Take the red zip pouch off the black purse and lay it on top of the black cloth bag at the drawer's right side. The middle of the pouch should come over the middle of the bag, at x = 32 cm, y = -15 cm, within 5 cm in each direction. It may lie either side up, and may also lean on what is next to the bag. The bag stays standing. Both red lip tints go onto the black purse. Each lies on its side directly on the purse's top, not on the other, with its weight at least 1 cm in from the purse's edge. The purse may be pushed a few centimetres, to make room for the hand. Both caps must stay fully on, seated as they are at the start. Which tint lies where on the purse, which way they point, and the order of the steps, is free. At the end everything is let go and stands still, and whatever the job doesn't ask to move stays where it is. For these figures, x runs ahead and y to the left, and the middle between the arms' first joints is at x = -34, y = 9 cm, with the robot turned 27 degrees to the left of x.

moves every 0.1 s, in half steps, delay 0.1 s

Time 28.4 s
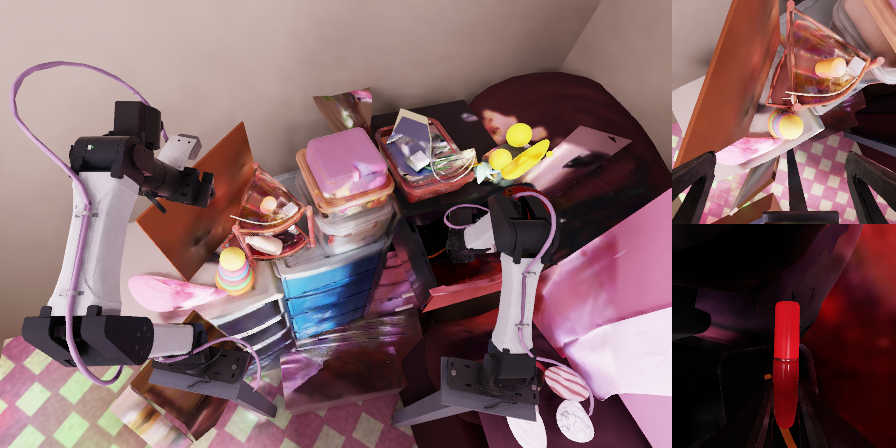C558 R608752385535584541508540409015 L425649360508588546598502479090

R478500536520498509500
R478502536519498507500
R476502537518496507500
R477498541519496507500
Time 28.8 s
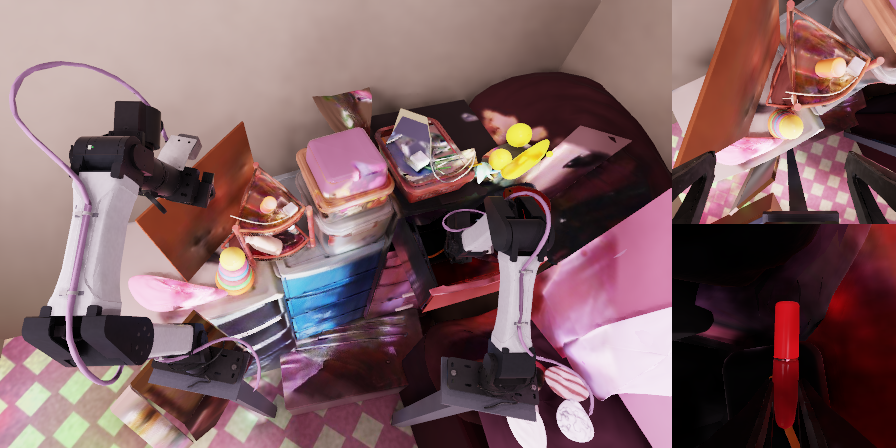C558 R608754387535582545507545411015 L425649360508588546598502479090

R480492544519496507500
R480486544519496507500
R481482544517496505500
R481480540517496505500
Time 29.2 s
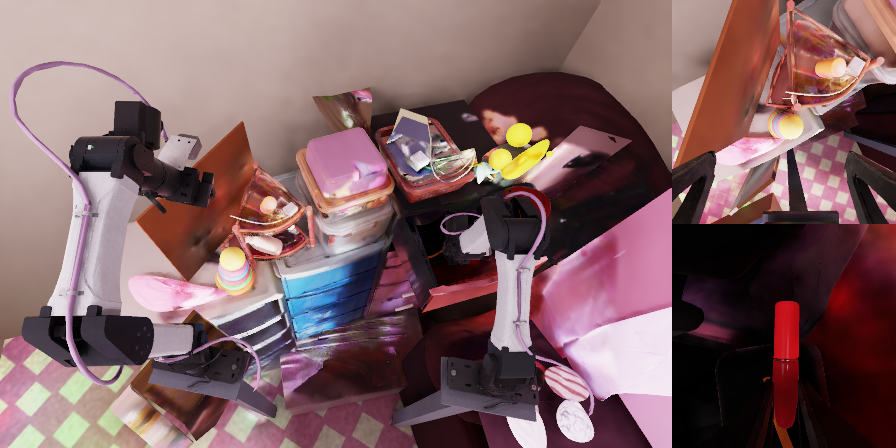C558 R607757387534582546506547412015 L425649360508588546598502479090

R480480538515496505500
R482482536515496505500
R482482534515496505500
R482482534515496505500
R482482534513496506500
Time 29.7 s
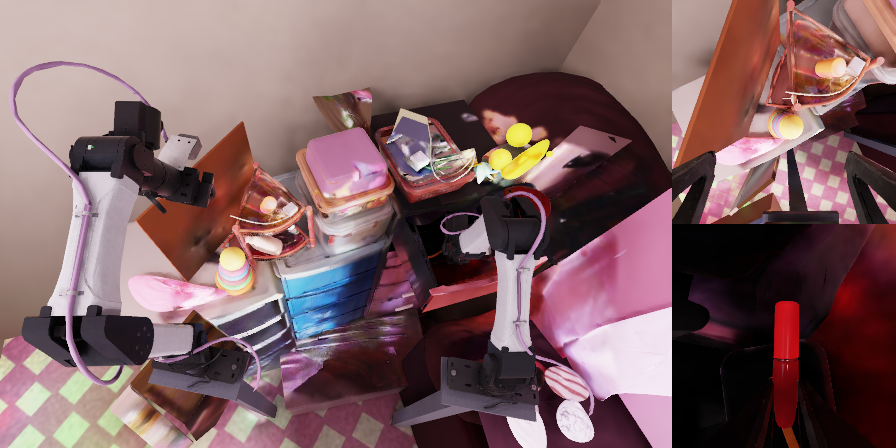C558 R607756388534581547506548413015 L425649360508588546598502479090

R481484532513496506500
R481484532513496504500
R481484532513494504500
R483484531513494504500
R483484531513496504500
R483484531513496504500
R483484531513496504500
R483484531513496504500
R483484531513496504500
R483484531513496504500
R487484529511496504500
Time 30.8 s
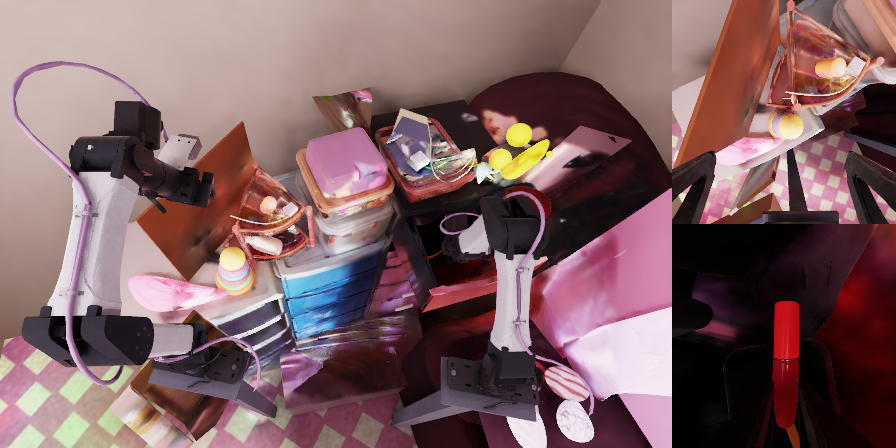C558 R606756388534581548506549413015 L425649360508588546598502479090

R489488520509496504500
R496494511505498503500
R497496505
R499496504
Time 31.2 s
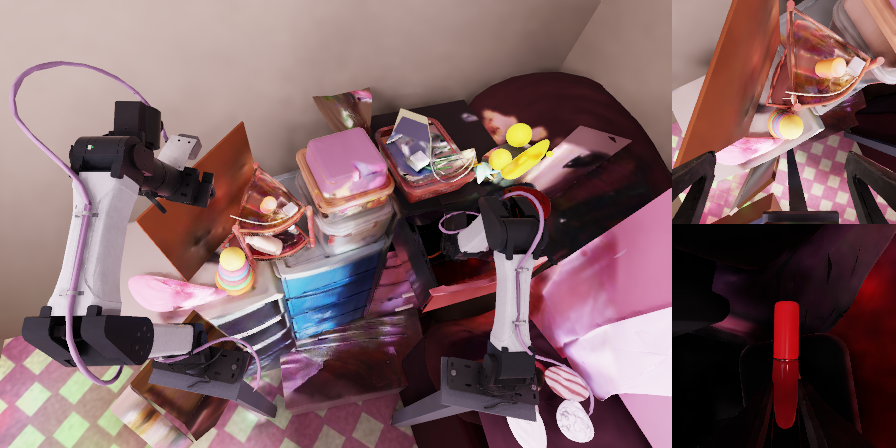C558 R605755391532579552507553415015 L425649360508588546598502479090

R499496504
R499496504
R499504504
R499512504
R498512502502500502514
R498508502500500502512
R498500502500500502508
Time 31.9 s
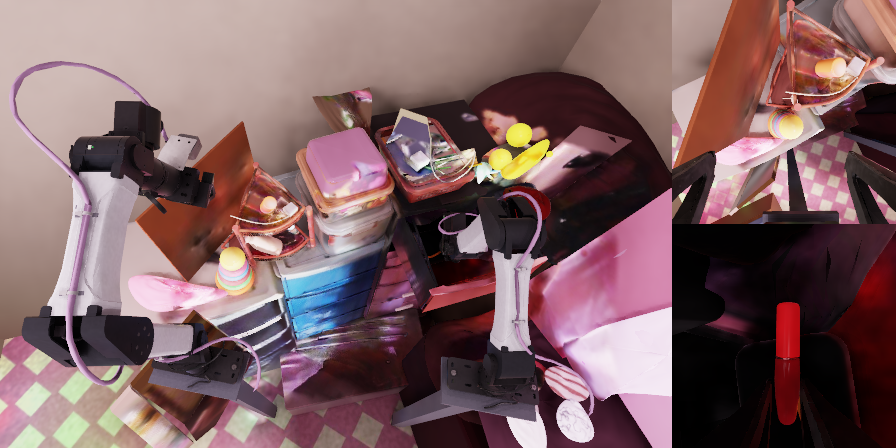C558 R605756392532579552507553415023 L425649360508588546598502479090

hold
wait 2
R494476489
R488452480
R483444462485494509509
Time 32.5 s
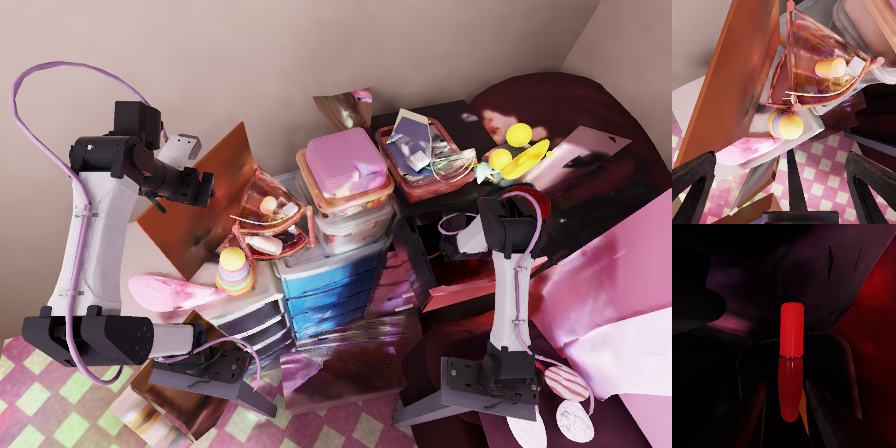C558 R604756391532579552506553415027 L425649360508588546598502479090

R482440456476490514509
R484458454467488522505
R487484439456486526500
R491504426448484528500
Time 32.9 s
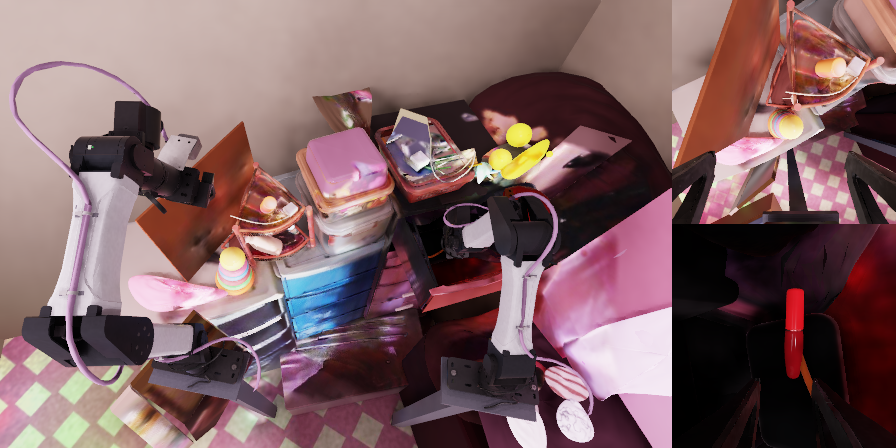C558 R601748387524586546506546411035 L425649360508588546598502479090

R489502427448482528500
R483494430451480531500
R482486432453478533500
R484484432455476534500
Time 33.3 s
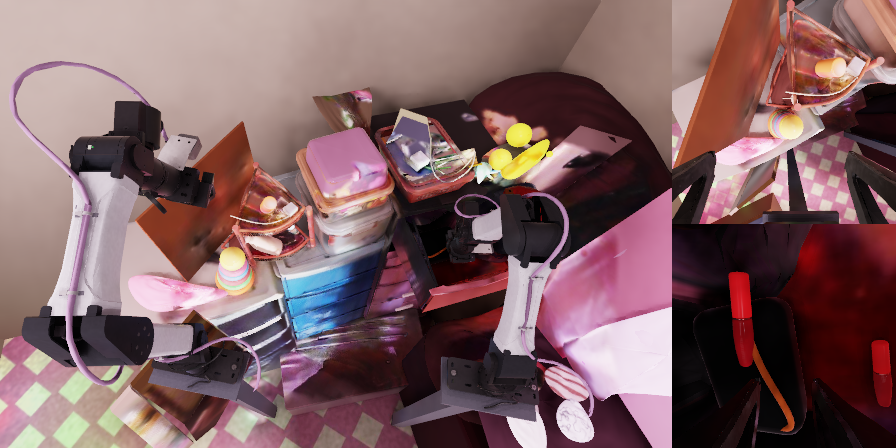C558 R601751379509596526506525403035 L425649360508588546598502479090

R485488426453476535500
R482496422453474535500
R479504418453474535500
R479520414453474531500
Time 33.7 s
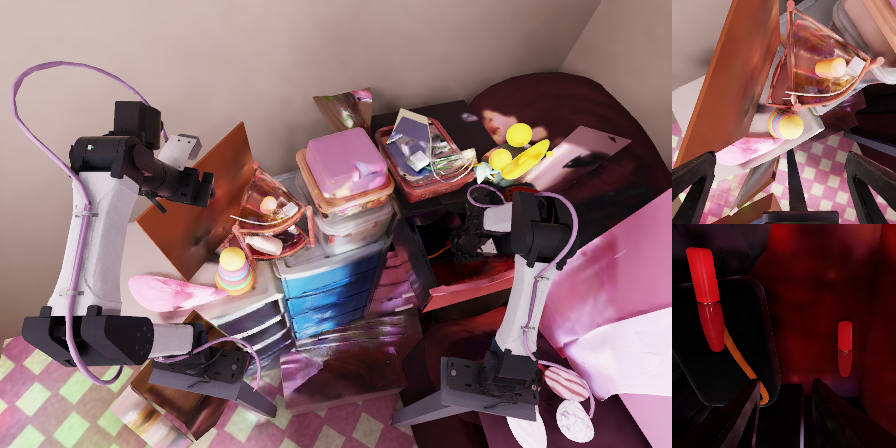C558 R600749374492599509513510401035 L425649360508588546598502479090

R478530411454476529500
R479530418458480524500
R479524429461482519500
R481522438464484515500
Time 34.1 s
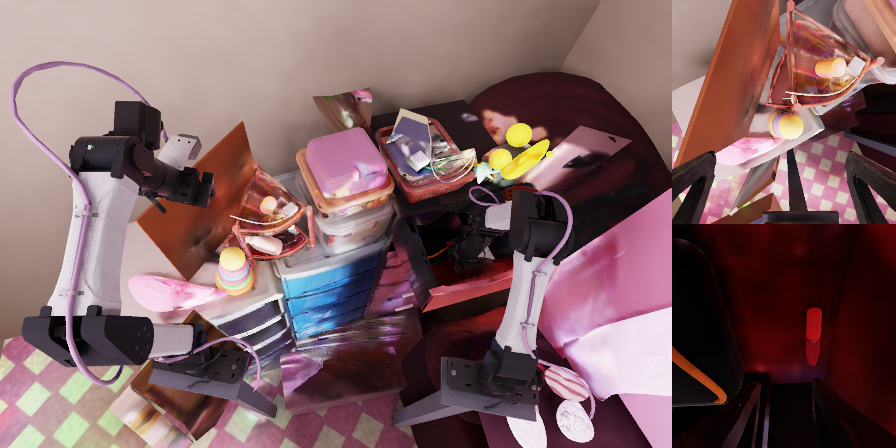C558 R598754366481598490522495403035 L425649360508588546598502479090

R481524440467488510500
R482526444468490504500
R483526448471492499500
R482522456475492496500
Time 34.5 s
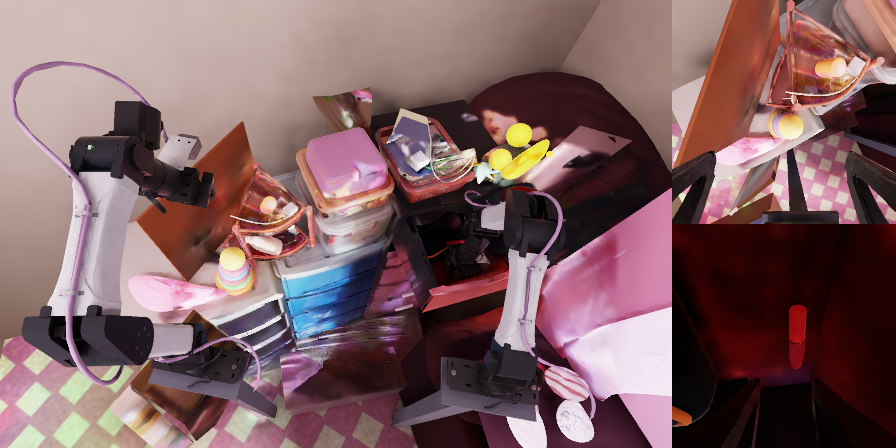C558 R597759362479596479527485405035 L425649360508588546598502479090

R488516466479496494500
R495512470481498493500
R497510474482500491500
R497510474484500491500
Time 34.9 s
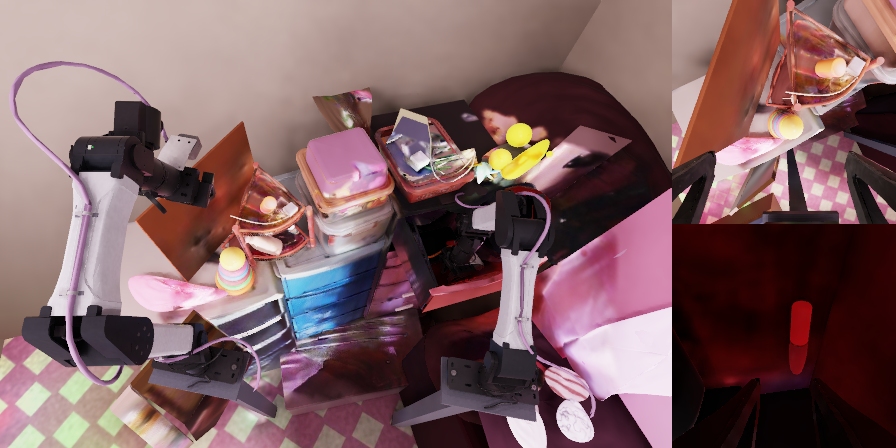C558 R594763362482595475529481406035 L425649360508588546598502479090

R497512472482500491500
R497510472484500491500
R501506471484502493500
R502500467485502495500
